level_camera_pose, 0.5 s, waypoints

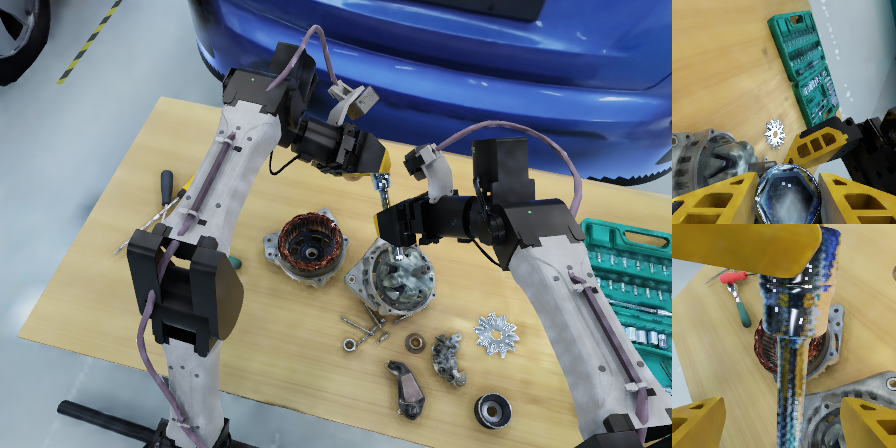R 87 586 335, -70 60 38, 69 44 57, 57. L 63 554 399, 87 49 -9, 40 -79 -47, 29. Camera 824, 0 88 48, 100 0 0
R522647334430560538569544557057 L516639350587549491540421453029

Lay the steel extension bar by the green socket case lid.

R522648334430561538569545556056 L516635349588547492537421451000
